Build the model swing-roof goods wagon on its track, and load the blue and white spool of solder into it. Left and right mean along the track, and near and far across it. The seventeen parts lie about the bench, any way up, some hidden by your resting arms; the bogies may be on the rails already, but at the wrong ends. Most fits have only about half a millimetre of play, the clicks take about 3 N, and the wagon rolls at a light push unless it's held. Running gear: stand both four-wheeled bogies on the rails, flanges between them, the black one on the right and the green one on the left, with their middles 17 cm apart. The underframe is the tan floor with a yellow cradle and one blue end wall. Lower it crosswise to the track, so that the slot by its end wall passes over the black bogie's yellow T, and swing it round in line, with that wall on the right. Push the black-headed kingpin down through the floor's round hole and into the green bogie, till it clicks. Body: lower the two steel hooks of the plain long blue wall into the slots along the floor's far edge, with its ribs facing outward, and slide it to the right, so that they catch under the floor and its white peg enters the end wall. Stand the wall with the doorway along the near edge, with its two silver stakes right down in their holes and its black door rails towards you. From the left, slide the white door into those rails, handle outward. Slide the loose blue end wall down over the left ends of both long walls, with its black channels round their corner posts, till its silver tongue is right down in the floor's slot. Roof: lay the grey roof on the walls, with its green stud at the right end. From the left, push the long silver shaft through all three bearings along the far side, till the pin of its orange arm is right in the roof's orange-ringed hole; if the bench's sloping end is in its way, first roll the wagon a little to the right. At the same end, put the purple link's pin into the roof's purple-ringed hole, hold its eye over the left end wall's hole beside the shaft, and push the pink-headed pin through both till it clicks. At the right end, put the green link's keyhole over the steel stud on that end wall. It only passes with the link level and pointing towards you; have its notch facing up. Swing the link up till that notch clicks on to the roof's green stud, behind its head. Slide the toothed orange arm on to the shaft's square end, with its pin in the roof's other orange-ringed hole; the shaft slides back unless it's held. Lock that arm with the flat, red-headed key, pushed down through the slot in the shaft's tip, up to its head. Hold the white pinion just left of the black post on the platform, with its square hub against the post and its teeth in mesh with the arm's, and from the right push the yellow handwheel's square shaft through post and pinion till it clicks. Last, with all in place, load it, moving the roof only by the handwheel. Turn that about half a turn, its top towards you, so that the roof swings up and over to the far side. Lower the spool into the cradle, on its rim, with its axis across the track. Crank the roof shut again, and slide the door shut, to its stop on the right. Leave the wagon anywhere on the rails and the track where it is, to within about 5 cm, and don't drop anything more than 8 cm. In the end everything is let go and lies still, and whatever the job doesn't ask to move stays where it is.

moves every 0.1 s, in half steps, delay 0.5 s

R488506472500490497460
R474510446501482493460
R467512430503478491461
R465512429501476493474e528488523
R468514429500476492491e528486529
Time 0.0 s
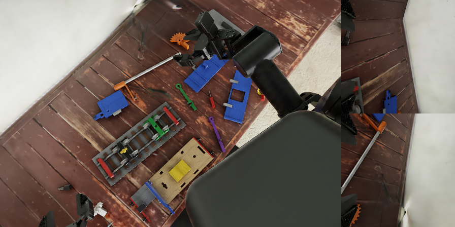C574 R507691374427559533542501591083e603649286 L419687235455557569584501554083e522641152

R471516432502476489500
R467514427503476491500
R467510430501476493500
R465510432501478493500
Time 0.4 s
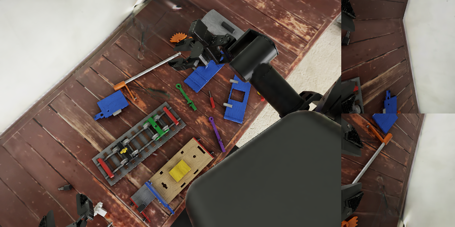C574 R502692364426562525531499595045e604648287 L419687235455557569584501554083e522641152

R464510433503478491500
R464510430501476493500
R465508432501476493500
R468512432503478491500
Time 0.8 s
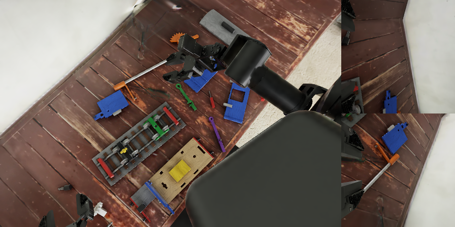C574 R495696348427568512513496599041e607646292 L419687235455557569584501554083e522641152

R467512430503476491500
R467510430501476493500
R468510434501478493500
R468512432501478490500
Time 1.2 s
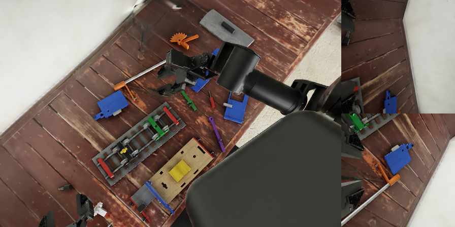C574 R489699335430572501497495600041e605645296 L419687235455557569584501554083e522641152

R470512439503478491500
R468510440501478493500
R471514437501478493500
R476508453503484494500
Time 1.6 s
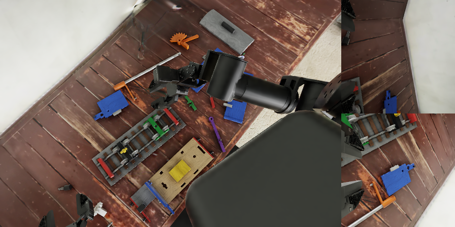C574 R483701321435576492481495598041e600645301 L419687235455557569584501554083e522641152

R477508451501484493500
R473510444501480493500
R470510439501480493500
R474512446501482493500
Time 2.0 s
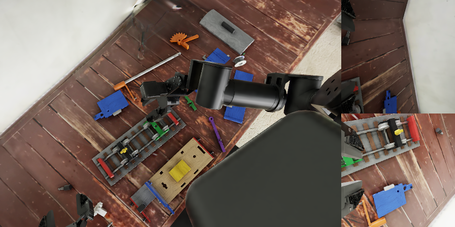C574 R477703309442579483466495594041e593645305 L419687235455557569584501554083e522641152

R477510451500482494500
R479508458501484496500
R480506462503486494500
R480506462501488496500
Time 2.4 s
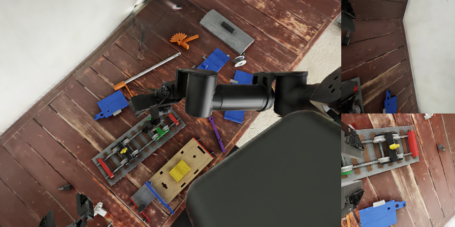C574 R472706298448582477454496589041e584645307 L419687235455557569584501554083e522641152

R482506467501488496500
R488506472501490496500
R491502483501494499500
R493504487501496499500
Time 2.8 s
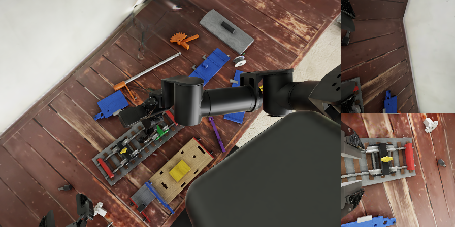C574 R468707289455585472445498583041e576645307 L419687235455557569584501554083e522641152

R493504487501494499500
R491500483e482492510
R494500492e489492512
R496502496501496499500
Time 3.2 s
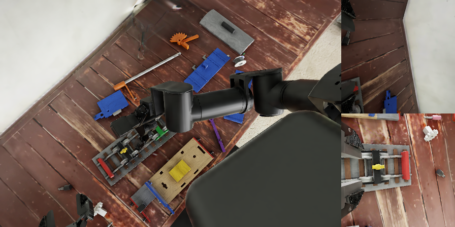C574 R465708283458586469439499580041e571644307 L419687235455557569584501554083e522641152

R497504492
R494502486500494497500
R494500489
R496500499
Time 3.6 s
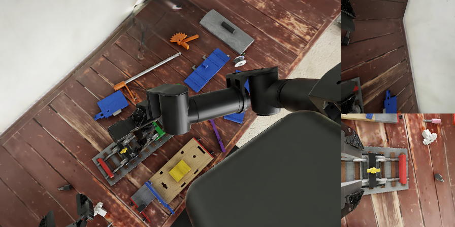C574 R464709281460586468437499578041e568643308 L419687235455557569584501554083e522641152

hold
hold
hold
R496504496
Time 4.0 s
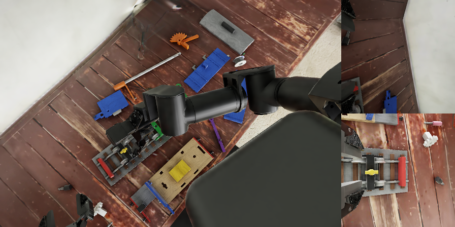C574 R463709279462587468435500576041e566642309 L419687235455557569584501554083e522641152

R490506496
R489508498
R492504500
hold
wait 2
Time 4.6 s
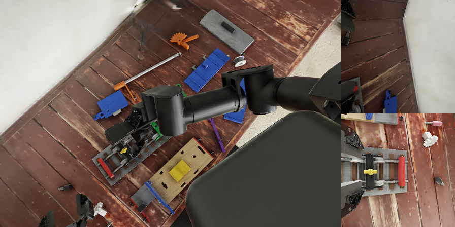C574 R462710279462587467435500576041e565642308 L419687235455557569584501554083e522641152

hold
R493518493
R488532489
R491536489
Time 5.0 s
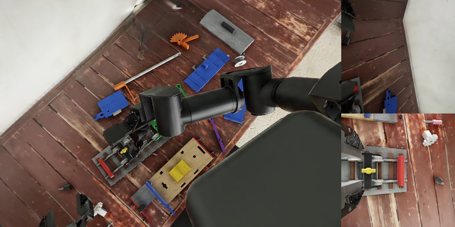C574 R462711279462587467435500576041e564642307 L419687235455557569584501554083e522641152

R495530490
R498520493
R498516493
R497516494e492494506
R498516493e490494507
R496514502
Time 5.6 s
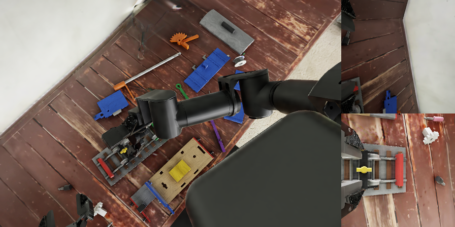C574 R459716277462587468435500576041e562643305 L419687235455557569584501554083e522641152

R496514502
R496512496
R497506497500500500460
R499504499500500500460
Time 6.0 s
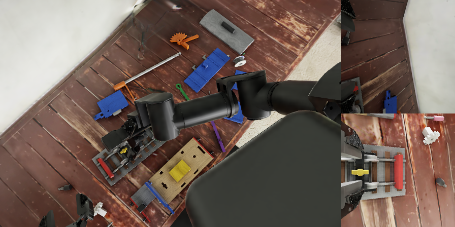C574 R458719275462586467435500576041e560643305 L419687235455557569584501554083e522641152

R500502500500500500469e495494511
R501500499500500500487e496494513
R503502500501498499487
R503502497500500500487
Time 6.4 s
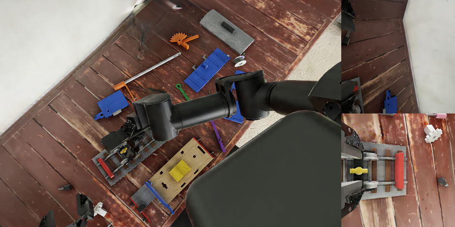C574 R457721275462587467435500576031e559642305 L419687235455557569584501554083e522641152

R501500499
hold
hold
hold
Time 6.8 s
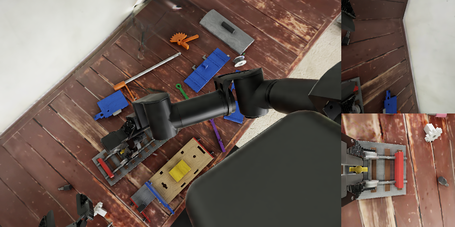C574 R457721275462587468435500576014e559641306 L419687235455557569584501554083e522641152

hold
hold
R503480500 L520508519497498497461
R506458503 L544516538494498495461
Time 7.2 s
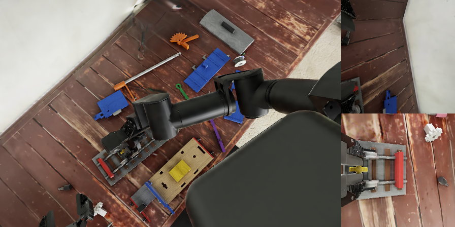C574 R457721275462587468435500576014e559642306 L419687235455557569584501554083e522641152

R501442499 L560518553494500495465e503496494
R489454500 L539512534496500496479e492492482
R503458520 L542514534496502496494
R524456533 L547518541494498495500
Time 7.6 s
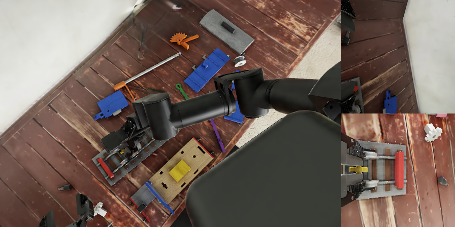C574 R458721276462587469436500577014e559641306 L420688235454558567583501555079e523641152

R530450544e534484546 L560520553496498493500
R513462524e519486532 L537508537e487500496
R514464529 L537510537496500496500e479500494
R527462536 L545516540491500495500
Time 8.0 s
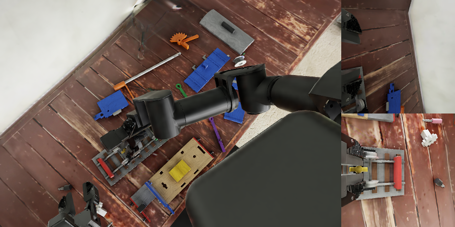C574 R461713276463587467435501576014e561640310 L428691243455562564583501556044e523641153

R537462548 L558516558496500493500
R521472530 L535508539
R522478529 L537508537497500497500e490508510
R537482537 L542516540493498496500e486510517
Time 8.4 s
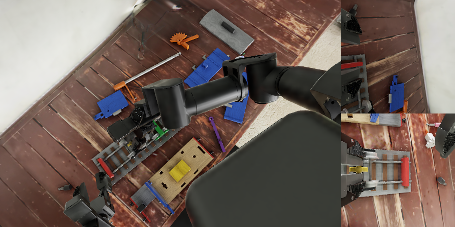C574 R467707281463587467435501576014e568638317 L437695249456566560581501558044e524642155

R544484552 L558520552493500493500
R524486533 L538512536
R522488529 L538510538498500496500
R532490536 L542518540494498495500e495512528
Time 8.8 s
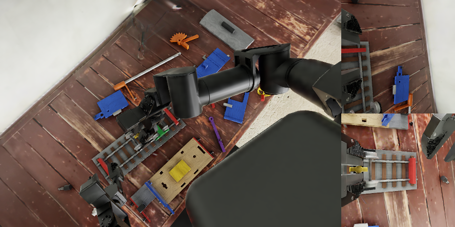C574 R474702288463587467435501576014e576635322 L445698257457570557580501559044e523644159

R543494551 L558520552494498492500e493514537
R522492532 L534510534
R522492529 L536510534497500497500
R531490534 L544518538493498496500
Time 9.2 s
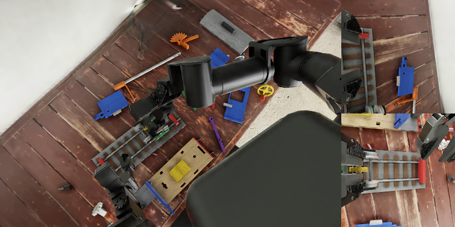C574 R482701295463587467435501576014e585632326 L454701265459573554580501560044e522646164

R534494543 L551516545496500493500e497510535
R532496541503500503490 L545514545496498496500e491508533
R537498540 L545518545494498495500
R525498535 L539512537497500494500
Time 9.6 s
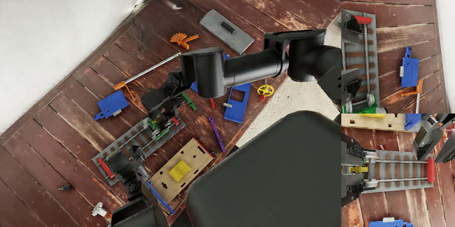C574 R490701302463587467435501576014e594629329 L462704272460576550579501562044e522648170

R521502530 L534510532497500497500
R525504535 L535516533494498497500e488506527
R534512543 L545514542496498493500e474508528
R528512540e528488496 L538512538496500496500
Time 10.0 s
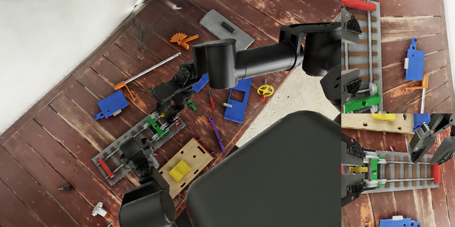C574 R499701310463587467435501576014e602625331 L472708281463580546578500563044e523650177

R522510532e522492494 L532512533496500499500
R522512532 L535510533496500496500
R519510529 L529510527
R516508526 L522506526499500499500
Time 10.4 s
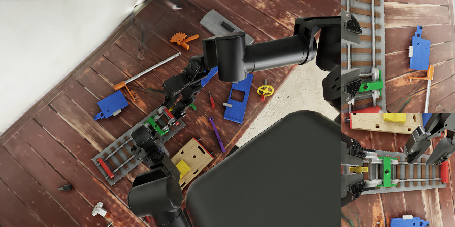C574 R506703316463587467435500576014e608621331 L479711287465583543577499564044e523651184

R509504520 L516504515e475502509
R505502518 L512502514499500499500
R503500517 L509506511
R505502518 L513506512e478502509
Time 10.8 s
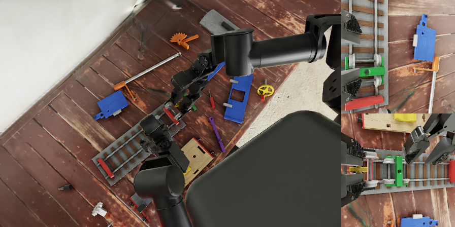C574 R511706320463587467435500576014e612618331 L485713293466585540576500565044e519651189

R500500514 L509502508e468502502
R500500514 L506504505499500499500
R502498516 L507504510
R503500517 L512504511e478500512
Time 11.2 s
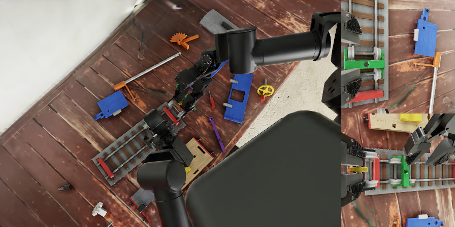C574 R514708323463587467435501576014e614617331 L488715296466586539576500565044e515652191

R500500514 L509502508499500499500e466500507
R496498510
R495496509
R493494507
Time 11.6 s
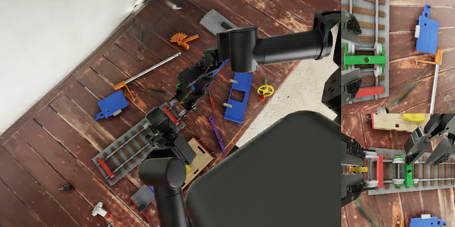C574 R516709324463587467435501576014e615616331 L490715297467586538576500565044e512652192

R493494507
R496496504
R497498503
hold
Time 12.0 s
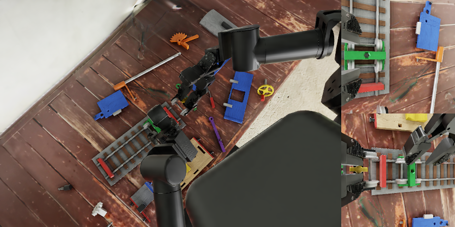C574 R517709325463587467435501576014e615616331 L491715298468587538576499565044e509652193

hold
hold
L493518507
L489530512
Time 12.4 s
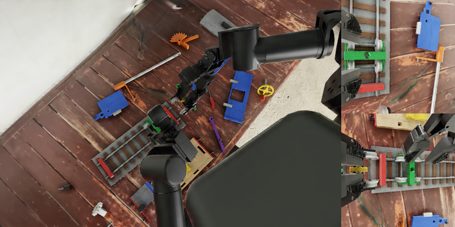C574 R516709326462587468435500576014e615616331 L491716298468587538576500565044e508652193

L486530512
L489524512e459496511
L495514509e455496507
L492512506
L496512507
L496512507
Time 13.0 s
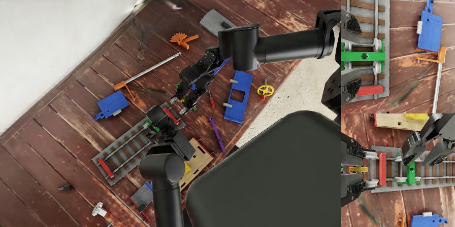C574 R516709326462587468435499576014e615616331 L489720300468587538576500565044e506652194

L497510509e472496509
L499510510e466494510
L493510504
L497506503499502501460
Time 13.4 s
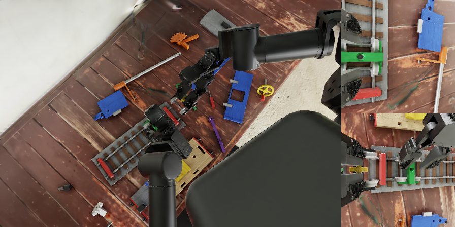C574 R516709326462587468435499576014e615616331 L488724301468587538576500565044e500651196

L500502503500502500460
L501500501500500500465
L501500501500500500483e487498502
L501500501500500500483e486498500
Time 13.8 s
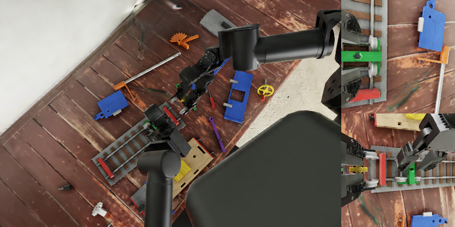C574 R516709326462587468435499576014e615616331 L487726302467587538576500565044e497651197

L501500501500502500482
L500500500
hold
R477500481 L477500481
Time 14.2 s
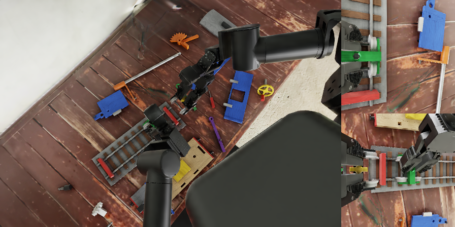C574 R516709326462587468435499576014e615616331 L487726302468587538576500565018e496650198

R455502460 L455500463
R462496462 L462500470
R466498466 L468500473
R461502466501500499490 L461500466
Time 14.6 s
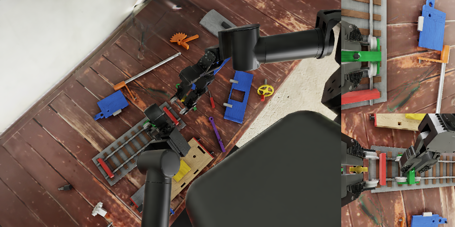C574 R516709326462587468435499576014e614617331 L487726302468587538576500565018e494650197

R450500451 L451500459
R455498455 L455500463
R461500463 L462498467
R463498463 L464498469
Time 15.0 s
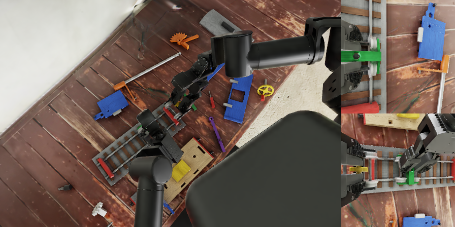C574 R509709321462587469435499576014e610621330 L481726297468587538576500565018e490649191

R466502466 L469500474
R469504471499500499490 L472500477
R477512478 L477498478
R484518485 L478498479
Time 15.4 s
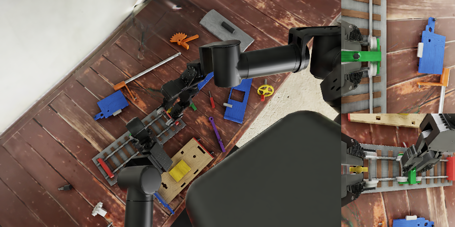C574 R500710313462587469435499576014e603627328 L472726289468587538576500565018e486648185

R493514490 L488500489
R497512494 L491498492
R497514497 L490498490
R497516497 L488498489
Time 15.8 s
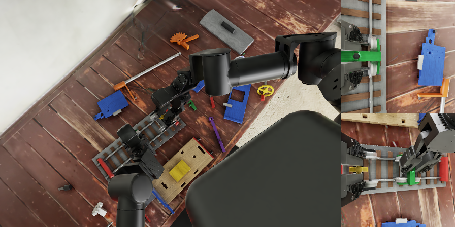C574 R494711307462587468435500576014e598631326 L466726284468587538576500565018e482647181

R498514496 L491498492
R501514496 L491498492
R501514496 L490498493
R501512496 L494498495
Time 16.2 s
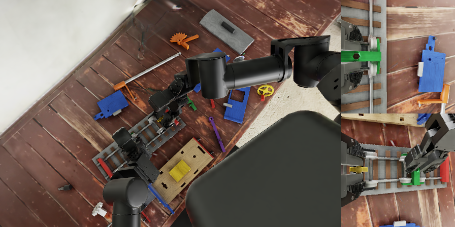C574 R493714306462587469435500576014e596632325 L463726282468587538576500565018e481646178

R500506494
R500502494
R500502494
R501502496
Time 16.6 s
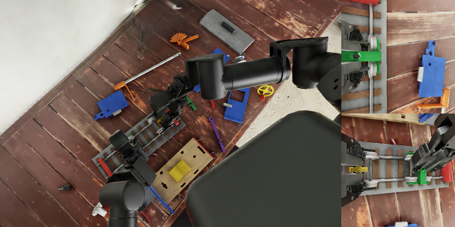C574 R493716307462587469435499576014e595633324 L461726280468587538576500565018e480645177

R501500496
hold
hold
hold
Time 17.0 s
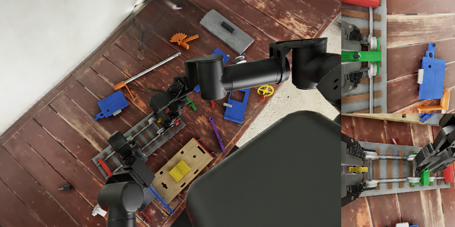C574 R493717306462587469435500576014e595633324 L460726279468587537576501565018e479645176

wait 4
R499508499509500505490
R500514497514500511490
R504516493507498507490
R506516497
R504510501
R506504497
R503502497497500497490
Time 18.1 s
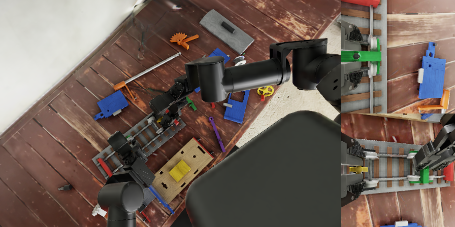C574 R492718306459587474436493576014e596634323 L460726279468587538576500565018e479644176

R500504503494500495490
R499506504491500492490
R497506503491500492490
R499504501494500495490
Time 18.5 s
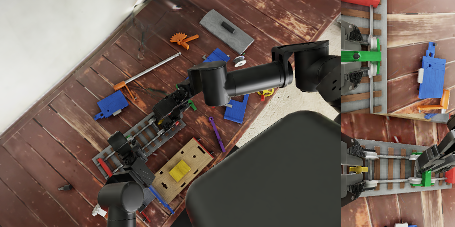C574 R493720305458587474435492576014e597634322 L460726279468587538576500565018e479644176

hold
hold
hold
hold
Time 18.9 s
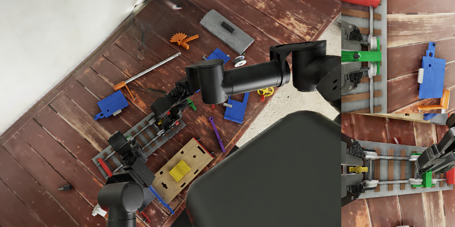C574 R493721305462587469435498576014e595634323 L460726279468587538576500565018e479644176

R503502500500500500519 L499500501500500500519
R503500500500500500519 L499500501500500500519
R501500501500500500516 L500500500500500500516
R503502503501500499507 L501504496500500500507
R503502503 L501504496
L501504496
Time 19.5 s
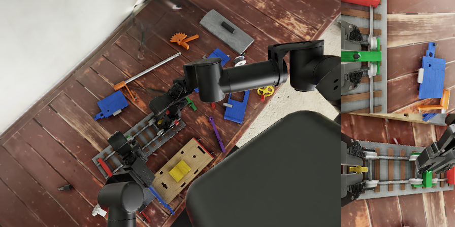C574 R493721305463587468435500576015e594634323 L460726279468587538576500565019e479644176

L500502497
hold
hold
hold
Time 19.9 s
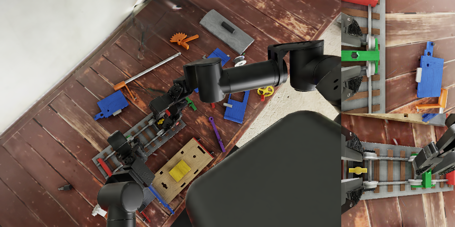C574 R493721305463587468435500576031e594634323 L460726280468587538576500565035e479644176

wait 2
R512470508 L508472488
R520442516 L516444480
R521454484506500497540 L496436477501510501535
R521480443510498490540 L474444475501520501535
R518494432507496490538 L464458477501516501526
R511502436507496490520 L459466486503518503510
R511512436510498490509 L457472484503524503500
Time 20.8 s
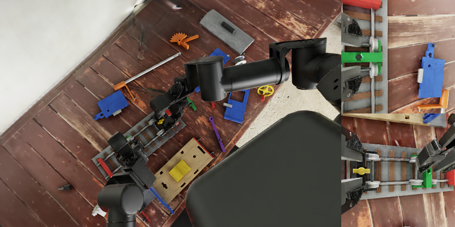C574 R495716308464588469435500576031e595633324 L462721277467587537576501565035e478643173

R509514423508496488500 L446470482502522504500
R513514425510496487500 L443468479502526504500
R512514426511496488500 L441466478503530503500
R509512440507496493500 L450474480502522504500e471462478
